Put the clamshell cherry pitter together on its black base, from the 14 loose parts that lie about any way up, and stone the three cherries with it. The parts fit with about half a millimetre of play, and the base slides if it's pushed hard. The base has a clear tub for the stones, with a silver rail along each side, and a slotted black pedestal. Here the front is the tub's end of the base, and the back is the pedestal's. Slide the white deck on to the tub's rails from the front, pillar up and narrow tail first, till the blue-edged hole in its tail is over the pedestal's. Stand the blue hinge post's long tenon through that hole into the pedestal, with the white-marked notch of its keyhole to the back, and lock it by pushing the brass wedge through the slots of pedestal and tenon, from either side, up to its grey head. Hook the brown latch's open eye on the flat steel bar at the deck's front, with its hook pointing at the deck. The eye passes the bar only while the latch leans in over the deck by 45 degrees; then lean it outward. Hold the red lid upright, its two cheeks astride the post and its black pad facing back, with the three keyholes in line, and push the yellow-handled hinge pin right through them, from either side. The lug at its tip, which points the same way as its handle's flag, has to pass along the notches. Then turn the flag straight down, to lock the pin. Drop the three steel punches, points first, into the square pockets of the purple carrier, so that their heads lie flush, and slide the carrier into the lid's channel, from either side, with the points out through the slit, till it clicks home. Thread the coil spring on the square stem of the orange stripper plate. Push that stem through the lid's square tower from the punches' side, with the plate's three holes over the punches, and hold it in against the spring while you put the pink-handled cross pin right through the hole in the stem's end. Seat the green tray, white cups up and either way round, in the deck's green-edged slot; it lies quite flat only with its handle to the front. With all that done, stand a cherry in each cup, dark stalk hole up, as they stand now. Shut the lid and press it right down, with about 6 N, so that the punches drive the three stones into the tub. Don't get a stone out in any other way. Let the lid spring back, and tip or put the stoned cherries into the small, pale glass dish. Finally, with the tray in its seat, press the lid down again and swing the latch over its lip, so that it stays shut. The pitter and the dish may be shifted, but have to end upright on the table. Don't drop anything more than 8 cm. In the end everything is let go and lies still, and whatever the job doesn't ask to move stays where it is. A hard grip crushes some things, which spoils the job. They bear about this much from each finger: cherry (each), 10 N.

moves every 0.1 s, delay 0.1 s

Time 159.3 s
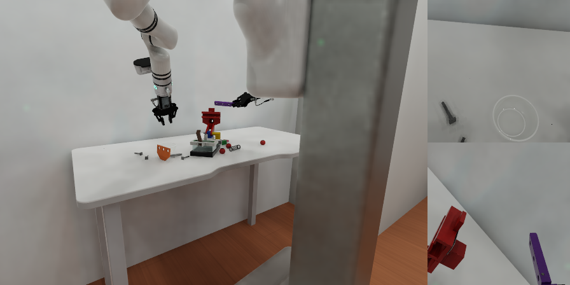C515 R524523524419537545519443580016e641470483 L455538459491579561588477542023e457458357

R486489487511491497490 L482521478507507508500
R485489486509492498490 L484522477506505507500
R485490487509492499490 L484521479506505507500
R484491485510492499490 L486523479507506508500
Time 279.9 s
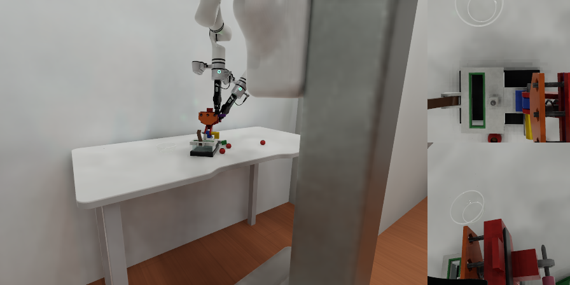C515 R506543511445581479518535592011e600469506 L505533491498600491519509598004e497438449

R499500498 L500500497
L500500497
L500500497
L500500497
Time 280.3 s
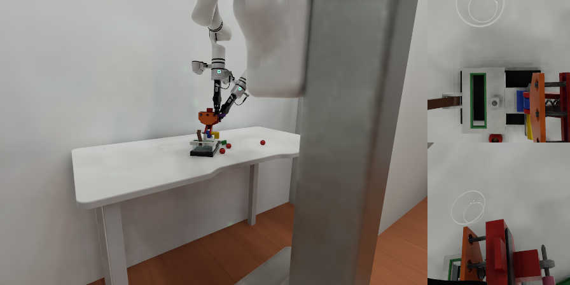C515 R505543510445581480517535592011e600469506 L505533491498600491519509598004e495437448

L500500498
L500500498
L501500497
L501500498
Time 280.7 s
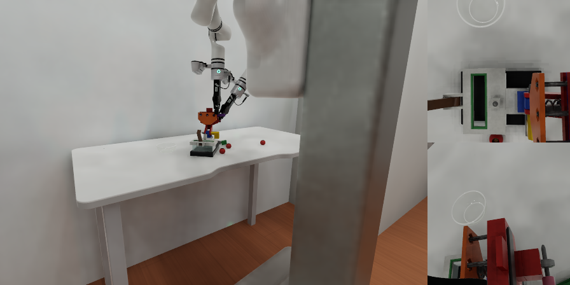C515 R505543510445581480517535592011e600469506 L504533490498600491519509598004e494437448

hold
hold
R500500500501500500514 L501501499500500500514
R500500500501500500511 L501501499500500500506
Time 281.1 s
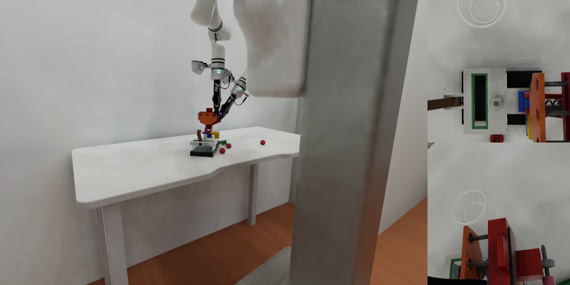C515 R505543510445581480517535592013e600469506 L505533490498600491519509598006e494437448

R500500501500500500508
hold
hold
R499498500
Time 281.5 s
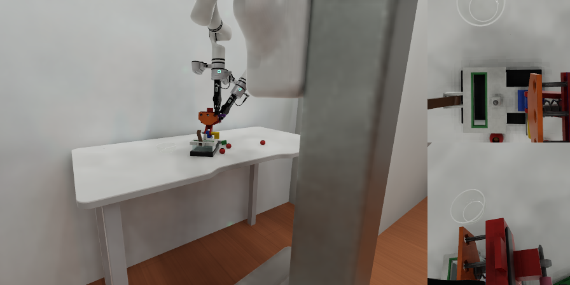C515 R505543510445581480518535592021e600469506 L505533490498600491519509598010e494437448

hold
R504493501 L500492501
R509486502 L500485501
R514482506 L501478503
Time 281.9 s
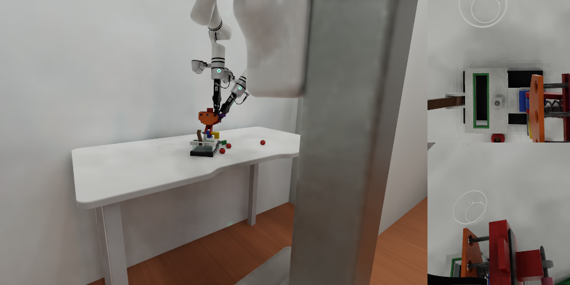C515 R506541510445581480517535592021e601468506 L504532490498600491519510598010e494436448

R517480507 L502475503
R512488505 L501484503
R505497502 L501495502
R502501500
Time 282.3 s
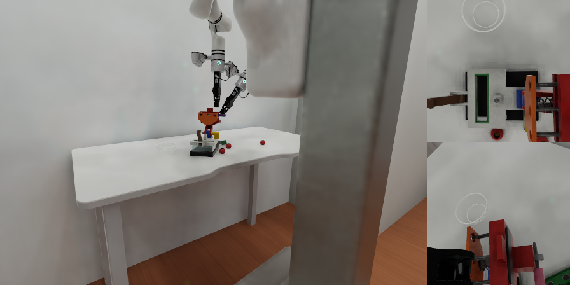C515 R510534512445581480517535592021e606465508 L504525491498600491519509598010e493432448

hold
L502499500
L502499500
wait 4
R504501500503498501500 L494490495
R509501500506495502500 L488480491
R515506501510492502500 L482475491
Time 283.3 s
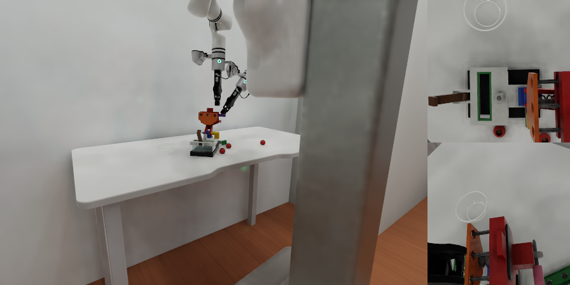C515 R512535512444581481515532593021e608465508 L504522489498600491520510598010e491430448

R518511503512490502500 L482475491
R520520502512489502500 L488485495
R519525502512490502500 L494495499
R512518500507495501500
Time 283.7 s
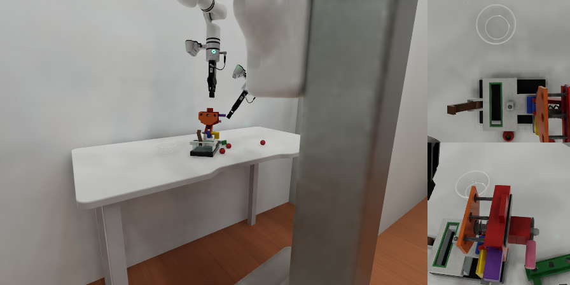C515 R519541513444582486499515599021e615467505 L499515487498600491519509598010e483424445

R507515499505496501500
R505516500506495501500
R508518499504496500500
R505514500504497501500
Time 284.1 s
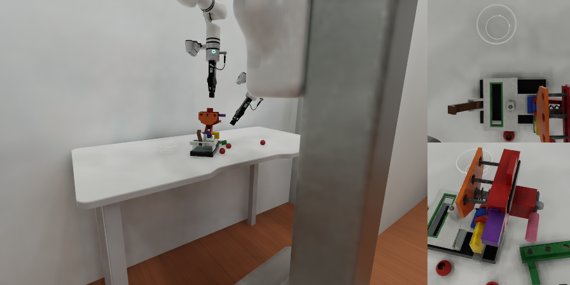C515 R523548514444582490491506599021e618470502 L499515486498600491519509598010e483424445

R503510499503498501500
R502508499
R502507500501499500500
R502507499502498500500
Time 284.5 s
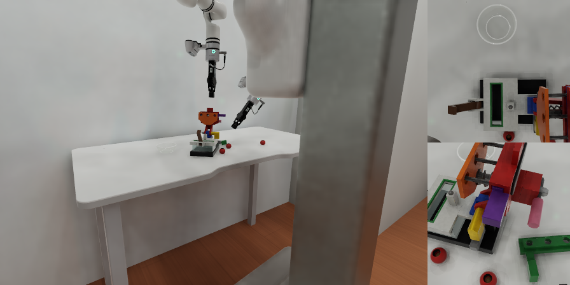C515 R525552514444582491488502599021e619471500 L499515486498600491519509598010e483424445

R501507499
R502507499501499500500
R502507499501498500500
R500504499
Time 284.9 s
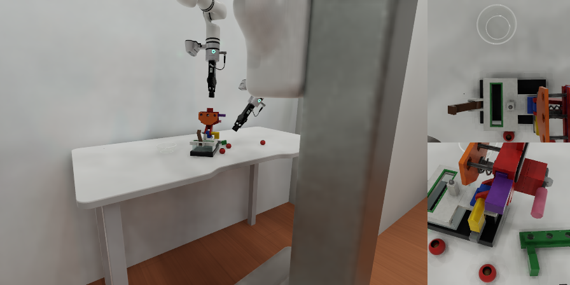C515 R526555514444583492485500599021e619472499 L499515486498600491519509598010e483424445

R499501499
R498500498
R498500499
R498500499
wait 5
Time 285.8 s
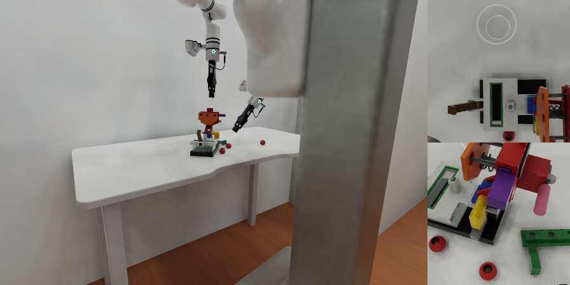C515 R526555514444583491485500599021e618473499 L499515486498600491519509598010e483424445

hold
R492509498
R483518497
R487512496
R488511497
R489515499
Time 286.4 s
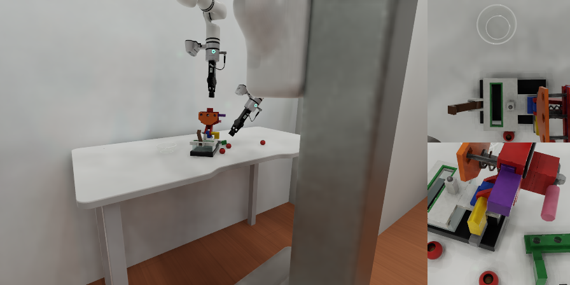C515 R521561513444583491485500599021e614475498 L499515486498600491519509598010e483424445

R490511497
R491508498
R492509499
R493508498
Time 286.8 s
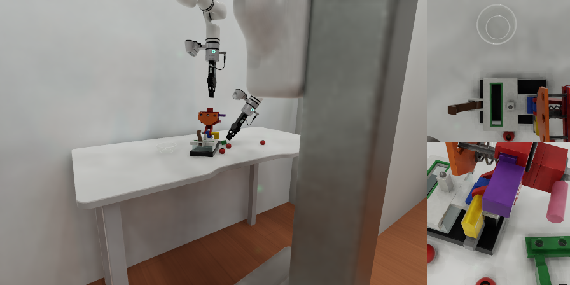C515 R518565513444583492485500599021e609477497 L499515486498600491519509598010e483424445

R495505498
R496505499
R496505499
R495505499
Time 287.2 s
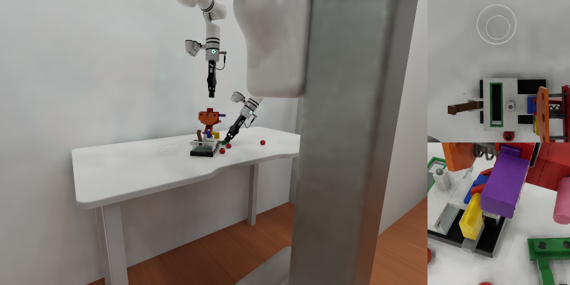C515 R516568512444583492485500599021e606478496 L499515486498600491519509598010e483424445

R496503499
R497502499
R497502500
R498502500500501501495
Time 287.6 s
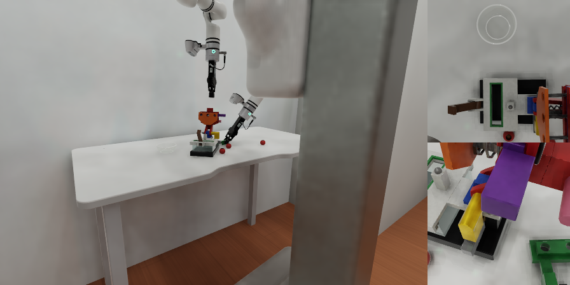C515 R515570512445583491484500599021e604479496 L499515486498600491519509598010e483424445

R498500500500501501495
R500500500500500500480
R500500500500500500483
R500500500500500500488
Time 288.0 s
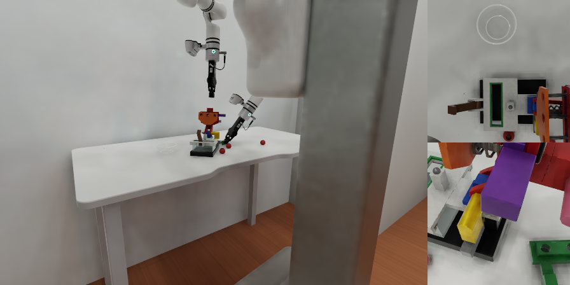C515 R514570512444582492485500599012e604479496 L499515486498600491519509598010e483424445

R500500501500500500489
R500500501500500500489
hold
hold
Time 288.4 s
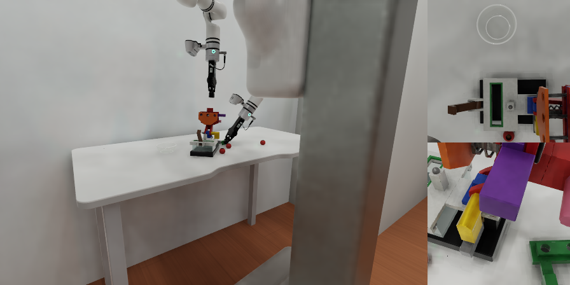C515 R514570512444582492485500599012e604479496 L499515486498600491519509598010e482424445

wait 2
R500490500 L499499501502504498528
R500480500 L498499501503508496528
R510476508499503502490 L496498502504512495518
R520477513498505504490 L496498502506515494500
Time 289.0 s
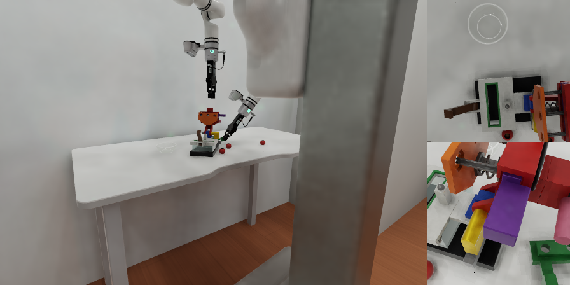C515 R514563512442581491486501599012e608478496 L499514487502600495531504595037e477424442

R521480514495510506490 L496498502507515493500
R517482510492513509490 L494498502507515493500
R515483507491513510490 L495498502507515494500
R514481505490514510490 L495498501508515494500
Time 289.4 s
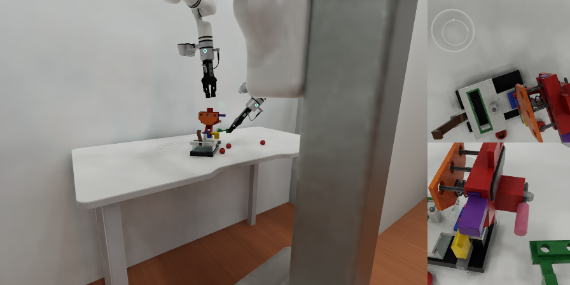C515 R520556516433574493499508600012e618477494 L498514487511599502551492586038e469424437

R512479504490513510490 L495498501508515494500
R512479503490512510490 L494499501508514495500
R511477501489511510490 L496499502509514495500
R510476500488511510490 L496498502509515496500
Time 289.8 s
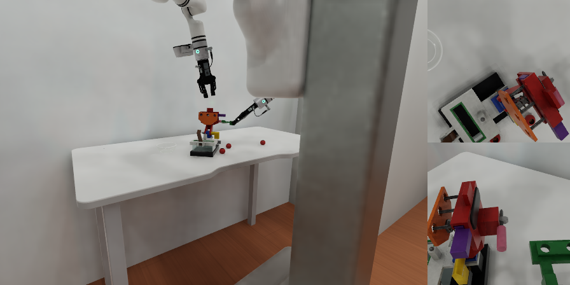C515 R525546518422562497515524596012e627478486 L497513488520597511569478569038e461426430

R509475500488511510490 L494498501509514496500
R508475499488510510490 L495498501510514496500
R506474497488509511490 L495499501510514496500
R505473497487509511490 L496499501511514497500
